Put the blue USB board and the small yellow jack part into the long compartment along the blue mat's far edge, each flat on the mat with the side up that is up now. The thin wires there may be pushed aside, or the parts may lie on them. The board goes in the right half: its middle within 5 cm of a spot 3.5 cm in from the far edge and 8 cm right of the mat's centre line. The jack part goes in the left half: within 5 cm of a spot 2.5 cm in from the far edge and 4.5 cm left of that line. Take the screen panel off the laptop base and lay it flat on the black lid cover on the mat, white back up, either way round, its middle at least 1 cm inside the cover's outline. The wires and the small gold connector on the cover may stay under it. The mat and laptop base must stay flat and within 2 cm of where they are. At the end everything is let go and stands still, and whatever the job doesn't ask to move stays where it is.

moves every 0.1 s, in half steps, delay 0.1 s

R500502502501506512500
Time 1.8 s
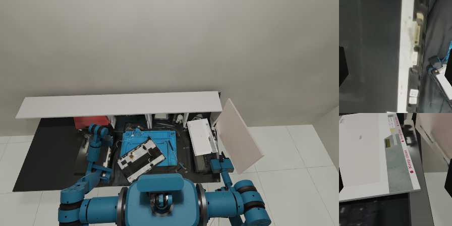C557 R590826370492540591600503507072e601806226 L380826377498600497600502506073e377799323

R494500504500514528500
R492502504501524548500 L500498502
R490504505504532566500e418500496
R492506508504536570500e414500501
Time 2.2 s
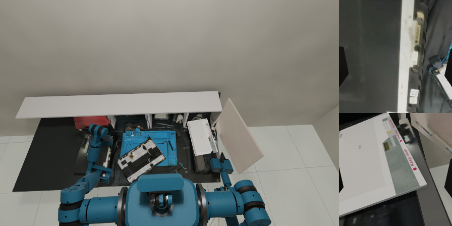C557 R590827371495537593595530493072e590807225 L380826377498600497600502506073e377799323

R492506508502534568500
R492504508502534568500
R491502510504536568500
R489504509504534568500
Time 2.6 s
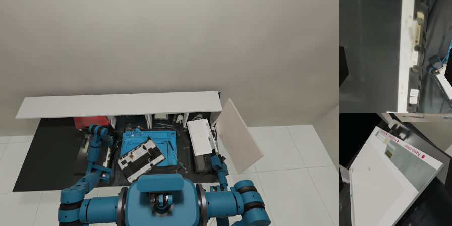C557 R590829372502534594562573472072e572806227 L380826377498600497600502506073e377799323

R489504509504534566500e461496512
R493510510503528554500
R491518510504520544500
R495520510502514530500
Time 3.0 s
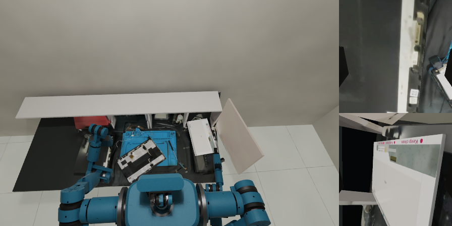C557 R589831373508534594520592465072e562805229 L380826377498600497600502506073e377799323

R495522510501510520500
R496516508501506512500
R496510506500502506500
R496502504
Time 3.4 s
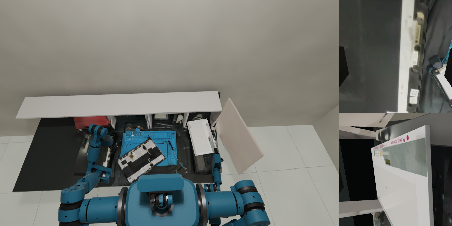C557 R589836375511534593502594465072e562806231 L380826377498600497600502506073e377799323

R494496502e506502498
R494498500e506500498
R496498502
R496498502
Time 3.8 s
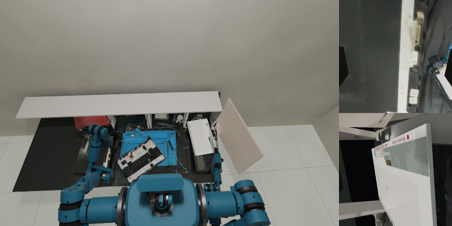C557 R589836375511534593500594466072e562806232 L380826377498600497600502506073e377799323

hold
hold
R498500502
R498500504
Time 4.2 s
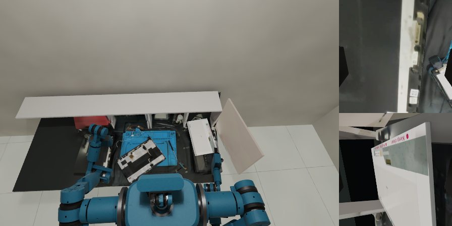C557 R588836375511534593500594466072e562806232 L380826377498600497600502506073e377799323

R500502504
R500502506
R498502506e526508499
R498502504e532508498
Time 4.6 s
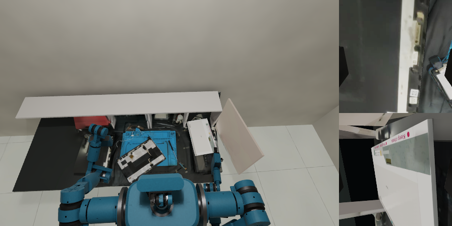C557 R588836376511534593499594466072e563807232 L380826377498600497600502506073e377799323

hold
R500504502
R500504502
R500504500e522504497
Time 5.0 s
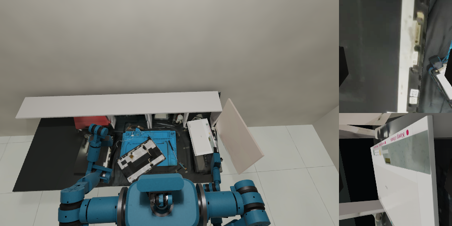C557 R588837377510534593499594465072e566808232 L380826377498600497600502506073e377799323

R500504500e528504496
R500506500
hold
R500502500
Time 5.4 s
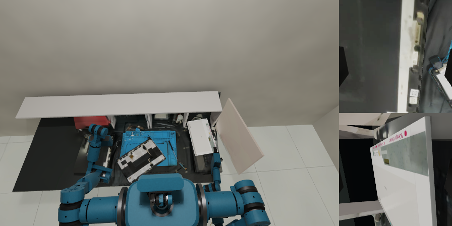C557 R588837377511534593500594466072e570808232 L380826377498600497600502506073e377799323

R498504500e524504497
R500500500
R500500500500500500500
hold
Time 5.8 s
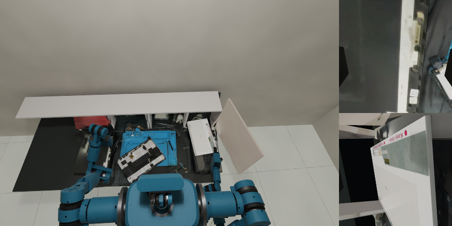C557 R588837377510534594499594466072e573809232 L380826377498600497600502506073e377799323

hold
hold
R500500504
R502500506
R501500510
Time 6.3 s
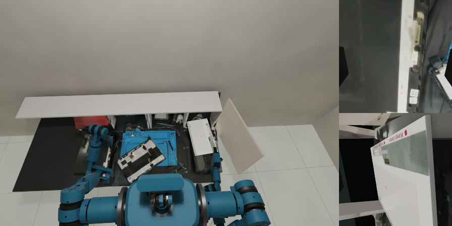C557 R588838377511534594499594466072e573809232 L380826377498600497600502506073e377799323

R501502516e537514516
R500500500500500500500
R500500500500500500500
R507514476
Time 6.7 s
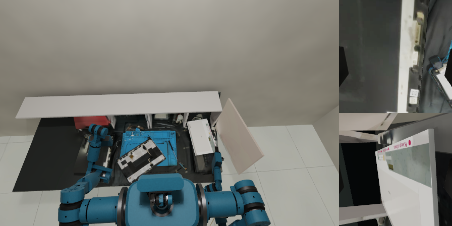C557 R590836378512533594498594467072e576810232 L380826377498600497600502506073e377799323

R501502486
Re494498498
hold
hold
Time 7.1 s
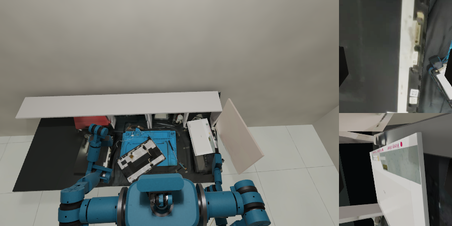C557 R590838375512534593499594465072e576809230 L380826377498600497600502506073e377799323

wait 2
R498500500
R496498500
R496496500502498500500e526502497
R496498500e536502496
R496498500500496500500
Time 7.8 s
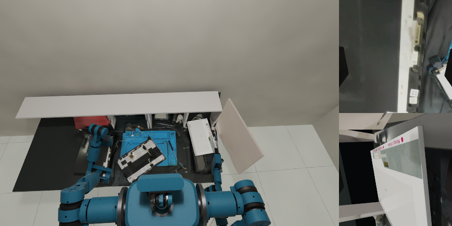C557 R590837375512534593498594466072e578809230 L380826377498600497600502506073e377799323

hold
R498498500
R496500502
R496500504
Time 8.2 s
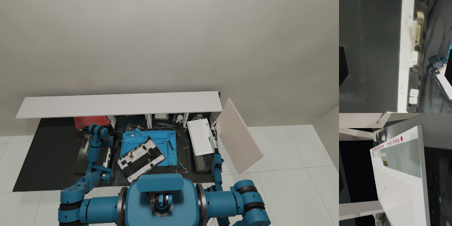C557 R589837375510534593499594466072e582809230 L380826377498600497600502506073e377799323

R496498504e526504503
R496498502e532504504
R496498502
R496498502
R496500502
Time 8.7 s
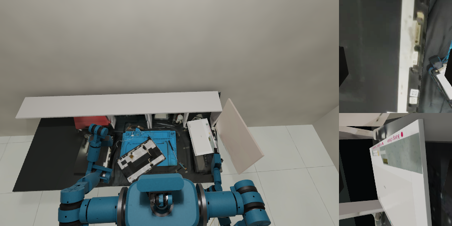C557 R588837375510535593499594465072e585810230 L380826377498600497600502506073e377799323

R498500504e526504507
R500500504e534506510
R500498506
R498498506
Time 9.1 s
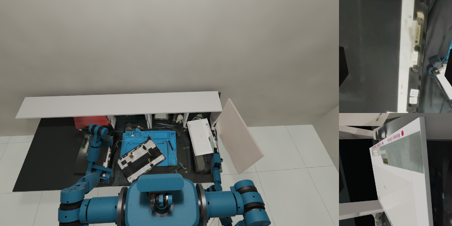C557 R588837376510535593499594465072e589810231 L380826377498600497600502506073e377799323

R498500504
R500500504e520504509
R502500506e526504509
R500500506
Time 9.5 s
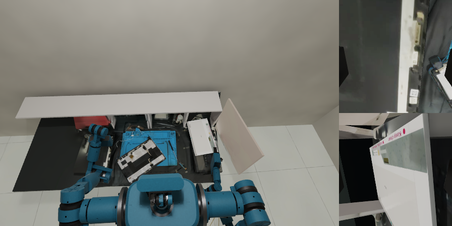C557 R588837377510535593498594465072e591811233 L380826377498600497600502506073e377799323

R500498506
R500498504
R500500504
R502500504e518504509
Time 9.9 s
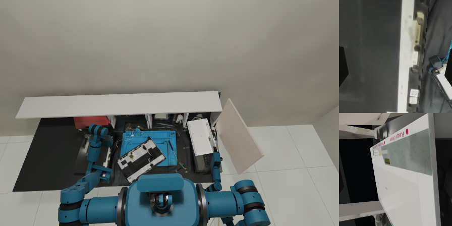C557 R588837378510535593499594465072e592811234 L380826377498600497600502506073e377799323

R502500506e520504509
R500500506
R500500504
R500500504
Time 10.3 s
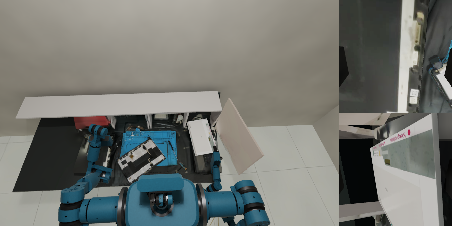C557 R588837379510535593499594465072e594812236 L380826377498600497600502506073e377799323

R500500506
R502500506
R502500506
R500500504
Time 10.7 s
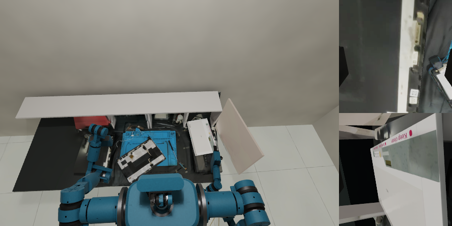C557 R588838380510535593499594465072e595812237 L380826377498600497600502506073e377799323

R500500504
R500500506e512502509
R500500506e512502509
R500500504
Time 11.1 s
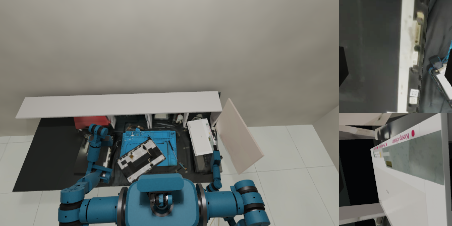C557 R588838381510534593499594465072e596813238 L380826377498600497600502506073e377799323

R500500504
R502502504
R502500506
R500500500
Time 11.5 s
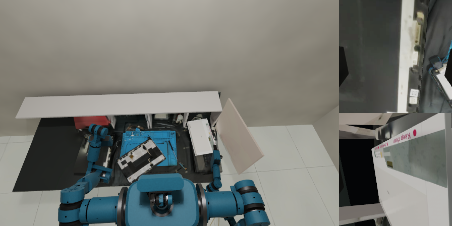C557 R588838382510534593499594466072e596813239 L380826377498600497600502506073e377799323

R500500500
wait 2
R500498500500500500495
R500496500502500500495
R500494502504500500484
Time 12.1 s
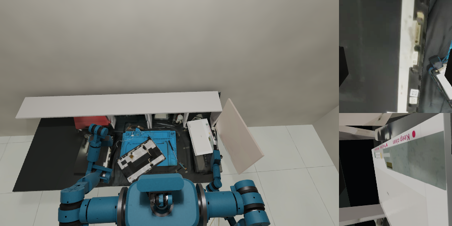C557 R588838382510535593499594465070e597813239 L380826377498600497600502506073e377799323

R502494502502500498485
R500492502504500498481
R498492502506500498485
R500494500508500498480
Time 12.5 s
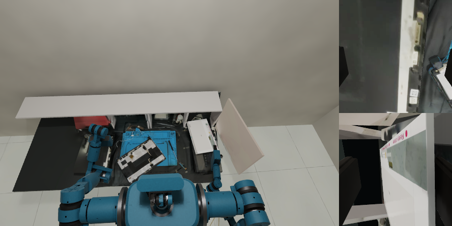C557 R588836383510531595500595469045e596813239 L380826377498600497600502506073e377799323

R502492500508500498484
R502494500506500496480e498498496
R500494500508500496484e504498496
R500494500508500496486
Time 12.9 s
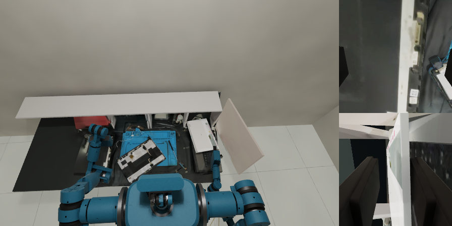C557 R588835383511526596501597474020e593813237 L380826377498600497600502506073e377799323

R502494500506500496490
R500494500504500498492
R500494500502500500495
R500486498504500500500
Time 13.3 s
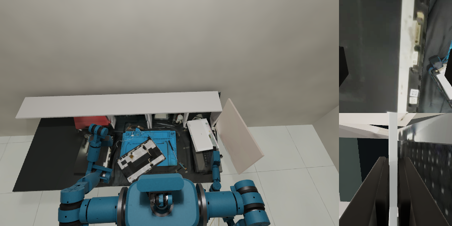C557 R588833383511521597504598479005e594812236 L380826377498600497600502506073e377799323

R500480496506500500500e520498497
R500470492510500501500e528496496
R499458490516500501496
R499462490514500501496
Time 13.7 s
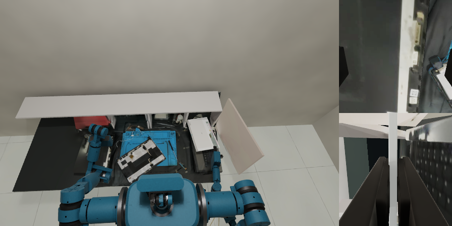C557 R588829382511516598503599484004e596812235 L380826377498600497600502506073e377799323

R498468492512498501496
R500478496508500500496
R500486496504500500496
R500492498
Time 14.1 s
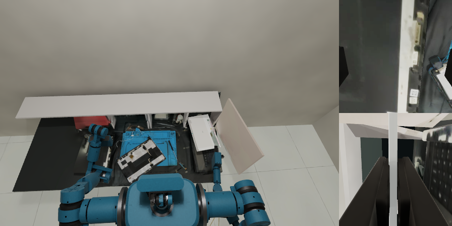C557 R588822381510507599504600493004e602811235 L380826377498600497600502506073e377799323

hold
hold
hold
R503494486498500500496
R506492470
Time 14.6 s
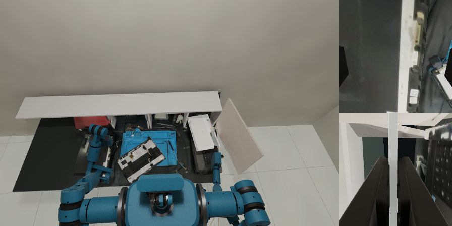C557 R588821380510507599503600493004e602810233 L380826377498600497600502506073e377799323

R509486446492500500496
R512480429486498497496
R488478435490492499496
R463476450494484502496
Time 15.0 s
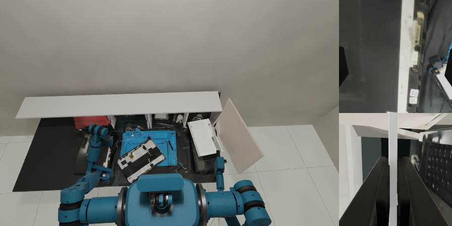C557 R589818368508513599506599487004e601804222 L380826377498600497600502506073e377799323

R430472470498474502496e525476475
R407470483500466500496
R398470488500464500496
R398468492502464502496
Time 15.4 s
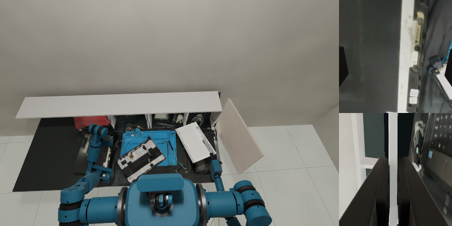C557 R573812362487515598509599486004e606800218 L380826377498600497600502506073e377799323

R394474492502464502496
R396478492502466500496
R396484492500470500496
R398492492500472500496
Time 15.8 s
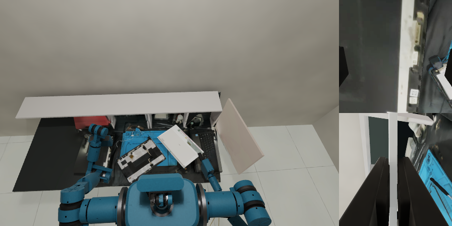C557 R550807361462514592511599489004e617803228 L380826377498600497600502506073e377799323

R398500494502474500496e503528562
R402506497500478500496e487528557
R402514497498480500496
R404520497500482500496
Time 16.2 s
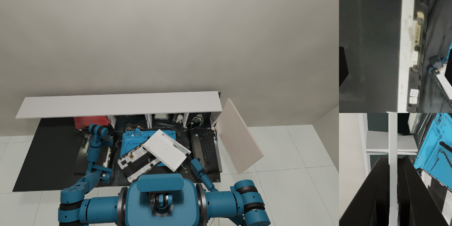C557 R528809359446515583514599491004e619809242 L380826377498600497600502506073e377799323

R406528497500486500496e450524533
R406534499498488498496
R406534499498488498496
R408532499500488498496e435516520
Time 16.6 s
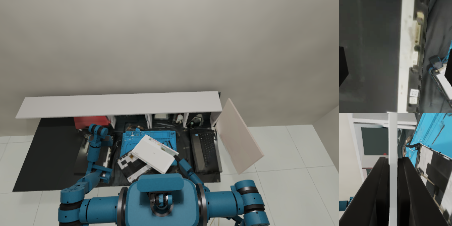C557 R508816359438517576516598491004e610814251 L380826377498600497600502506073e377799323

R412534497498490498496e433512512
R418534498496492500496
R446532499498494500496
R470528498
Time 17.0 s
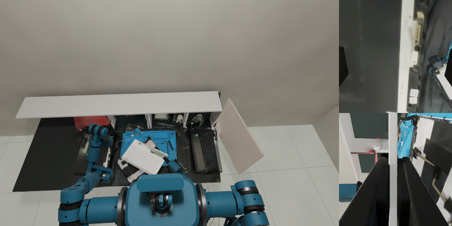C557 R490824358432520571519598491004e598817255 L380826377498600497600502506073e377799323

R488530497500498498496
R496530496e487498483
R498528496498500498509
R500524496
